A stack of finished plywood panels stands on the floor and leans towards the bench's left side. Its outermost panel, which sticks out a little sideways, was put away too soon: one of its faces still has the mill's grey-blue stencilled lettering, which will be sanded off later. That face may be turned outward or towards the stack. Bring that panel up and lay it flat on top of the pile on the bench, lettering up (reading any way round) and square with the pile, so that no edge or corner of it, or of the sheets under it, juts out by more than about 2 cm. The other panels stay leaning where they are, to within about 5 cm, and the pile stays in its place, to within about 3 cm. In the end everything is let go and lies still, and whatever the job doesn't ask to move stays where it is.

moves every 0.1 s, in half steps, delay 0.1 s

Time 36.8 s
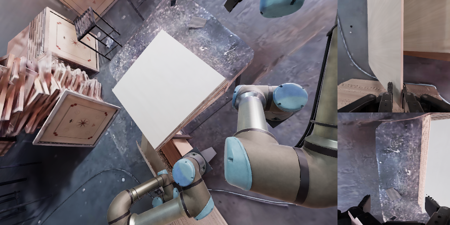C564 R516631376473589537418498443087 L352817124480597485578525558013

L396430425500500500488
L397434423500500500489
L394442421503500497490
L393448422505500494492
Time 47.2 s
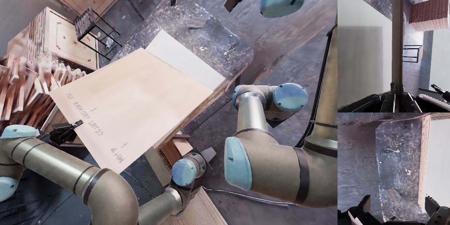C564 R516631376473589537418498443087 L349610276556556561538417540006

L515538632501520496495
L505552613504514495495
L499558598504510495495
L493568568502506494495
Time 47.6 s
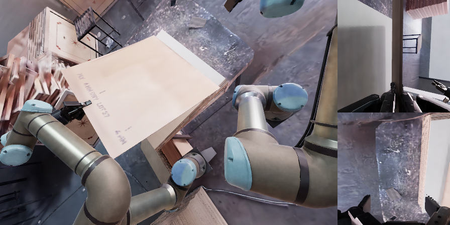C564 R516631376473589537418498443087 L350618297563554556541416535006

L492568549501504496495
L487568521502502494495
L486562507504500495495
L479562490506500490495
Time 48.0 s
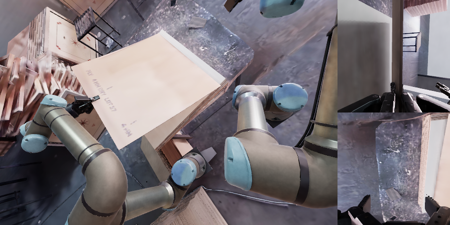C564 R516631376473589537418498443087 L348631303566551555539414532006

L475562483508500488495
L467574477510500485495
L466582473510498485495
L461602469513498482495
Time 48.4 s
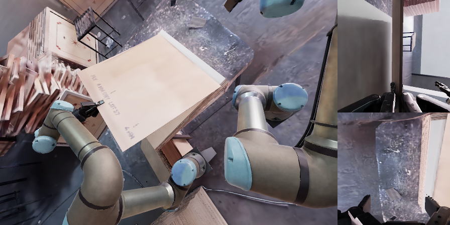C564 R516631376473589537418498443087 L344642299569543558533410528006

L460612467514500481495
L460630467516500479495
L463636470517500478495
L467640474517498478495
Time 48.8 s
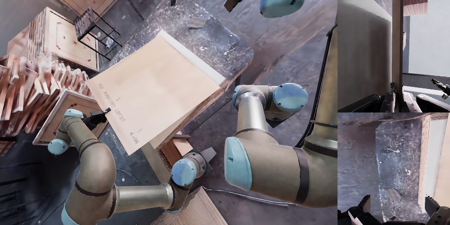C564 R516631376473589537418498443087 L337664293574529561522404519006

L472640478517498478495
L476630482516498479495
L482622487514500481495
L487606491513500485495
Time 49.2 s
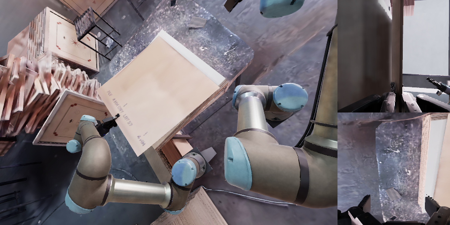C564 R516631376473589537418498443087 L332687289576513564510401508006

L492598493512500486495
L495580496508498488495
L497570497506498490495
L498550499505498491495
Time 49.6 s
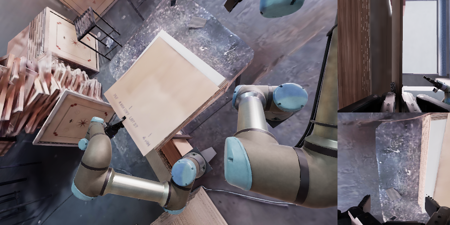C564 R516631376473589537418498443087 L332702288577504564503400502006

L497542500504500493495
L498524499
L498514499
L501504498
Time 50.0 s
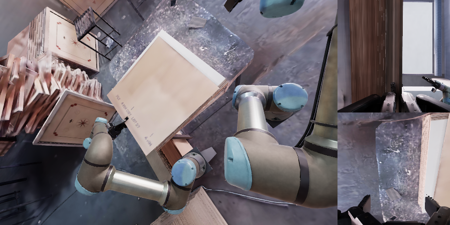C564 R516631376473589537418498443087 L331707289577501564501400501005

hold
hold
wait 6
L500500500500500500533
L500500500500500500533
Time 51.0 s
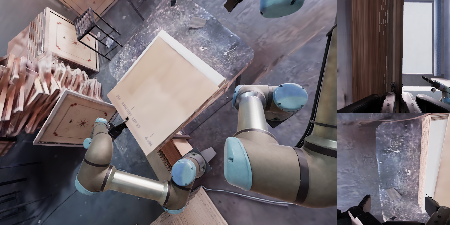C564 R516631376473589537418498443087 L331707288577500564500400501012

L500502500500500500532
L500506500502500501519
L498504490502500501507
L496502480
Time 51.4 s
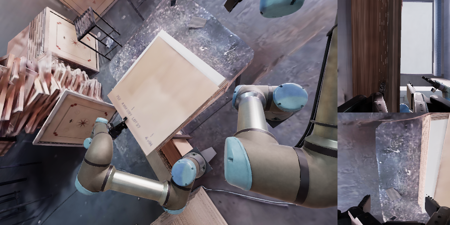C564 R516631376473589537418498443087 L331708288577500564500400500037

L490500460
L488500447
L484498433
L485498429
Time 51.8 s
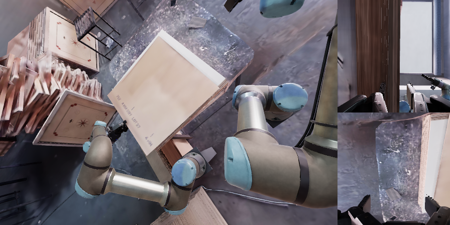C564 R516631376473589537418498443087 L329708279577500564500400500037

L488498441
L490500457
L495500482500500500463
L497500492500500500463
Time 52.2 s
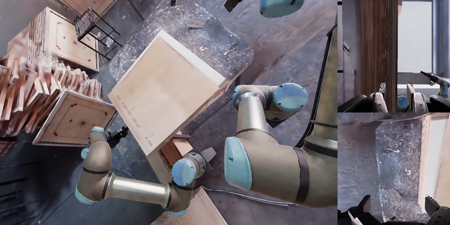C564 R516631376473589537418498443087 L327708270577500564500400500035

L499500502500500500466
L499500502500500500481
L500500503500500500495
hold
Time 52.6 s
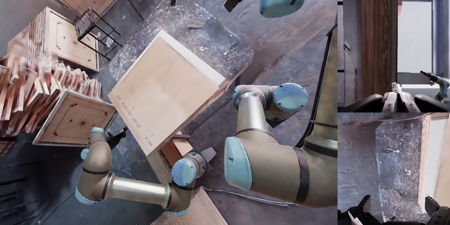C564 R516631376473589537418498443087 L327708270577500564500400500001

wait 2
L506500505
L511500509
L520498517
L524494524
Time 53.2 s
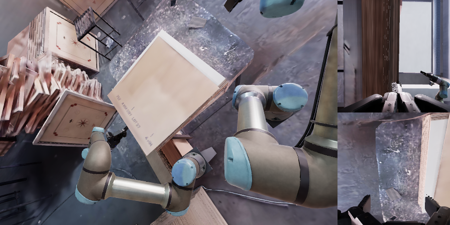C564 R516631376473589537418498443087 L330708272577500564500400500001

L533494529
L535496530
L533496529
L530496529
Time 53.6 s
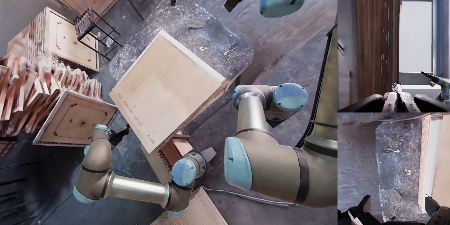C564 R516631376473589537418498443087 L335708277577500564500400500000

L526496525
L524496521
L520496517
L518496516
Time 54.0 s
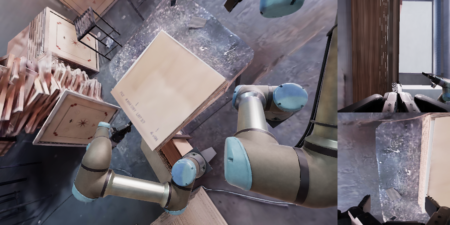C564 R516631376473589537418498443087 L340708281577500564500400500000

L512498513
L509498508
L503496505
L503496503
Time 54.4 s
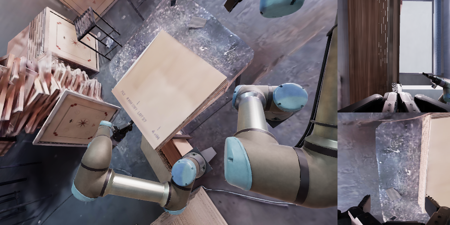C564 R516631376473589537418498443087 L342708282577500564500400500000

L500496503
hold
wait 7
L486498488
L474498478
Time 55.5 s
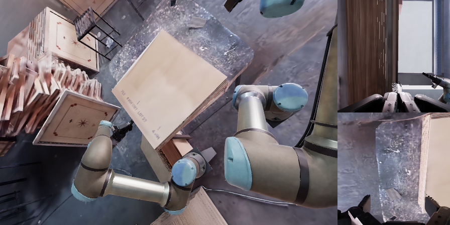C564 R516631376473589537418498443087 L341707282577500564500400500000

L447488454500500500528
L432480438498500499528
L422460432498500499540
L429448435500500497538
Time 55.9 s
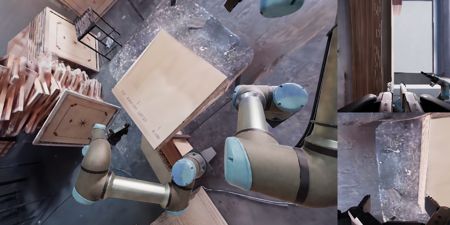C564 R516631376473589537418498443087 L330703273577501564501400501027

L450450454501500498527
L465460467501498498515
L486482485
L494494492
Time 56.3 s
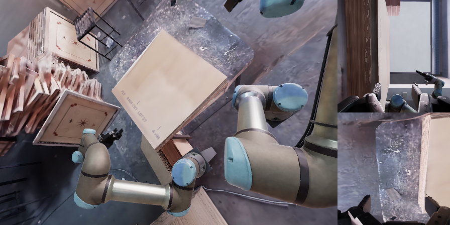C564 R516631376473589537418498443087 L322694267576500565500400500053

L503504497
L501504498
L500504497
hold
hold
L500504497
L500504497
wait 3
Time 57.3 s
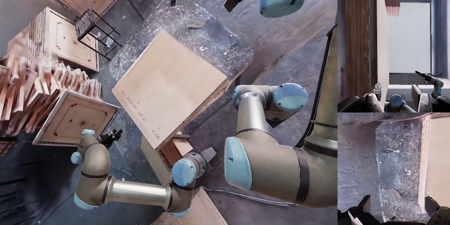C564 R516631376473589537418498443087 L322695266576500565500400500053

hold
hold
hold
hold
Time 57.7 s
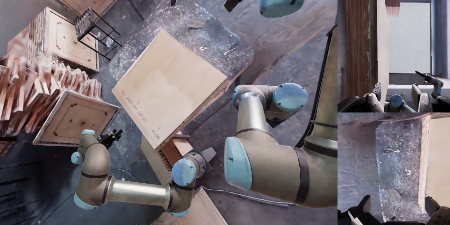C564 R516631376473589537418498443087 L322695266576500565500400500053

hold
hold
hold
hold
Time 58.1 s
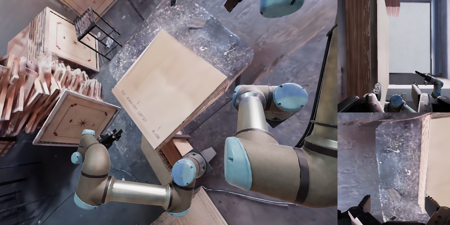C564 R516631376473589537418498443087 L322695266576500565500400500053

hold
hold
hold
hold
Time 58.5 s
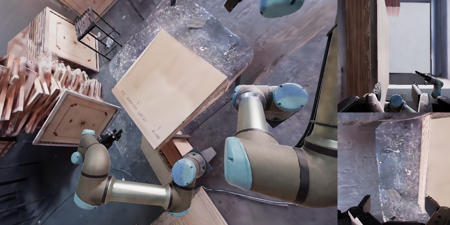C564 R516631376473589537418498443087 L322695266576500565500400500053

done
